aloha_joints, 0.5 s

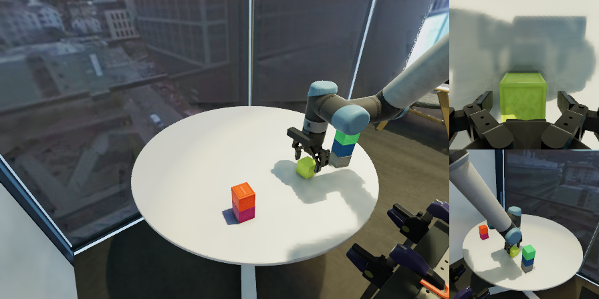R joints -200 -56 114 -148 -90 -105, 562 -60 41, 0 0 -100, 100 -8 0, 85. Camera 194 535 569, 69 -44 -57, -57 -82 -5
[-3.489, -0.976, 1.983, -2.578, -1.571, -1.838, 1.00]

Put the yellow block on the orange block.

[-3.490, -0.953, 1.988, -2.610, -1.571, -1.839, 0.12]
